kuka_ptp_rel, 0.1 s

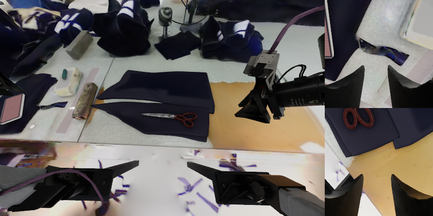R joints 1 69 64 -64 -27 -49, 240 -253 178, 31 47 -83, 82 -58 -2, 43. L joints 47 115 103 -47 9 14, 336 647 141, 45 26 -86, 51 -86 0, 36. Camera 104 1 451, 44 1 -90, 2 -100 -1

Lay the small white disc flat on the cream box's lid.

R: GRIP(43.8)
L: PTP_REL {A1 2.39, A2 -0.78, A3 -2.06, A4 0.04, A5 0.41, A6 1.61}
L: GRIP(35.8)
